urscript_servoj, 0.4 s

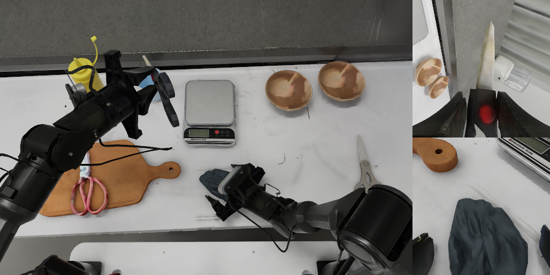R joints 48 100 -19 1 -38 0, 226 -37 19, 50 58 -64, 75 -66 -1, 98. L joints -24 68 -64 -19 26 -92, 336 104 343, 77 -49 -42, 52 9 85, 27. Camera -3 -4 863, 39 1 -92, -1 -100 -1
servoj([0.8392, 1.7433, -0.3352, 0.0207, -0.6713, 0.0010]) # right
rq_move(2) # right
servoj([-0.4109, 1.1803, -1.1216, -0.3239, 0.4462, -1.6124]) # left
rq_move(184) # left

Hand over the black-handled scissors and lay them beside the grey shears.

servoj([0.8373, 1.4490, -0.4417, 0.0831, -0.2449, 0.0379]) # right
rq_move(1) # right
rq_move(255) # left
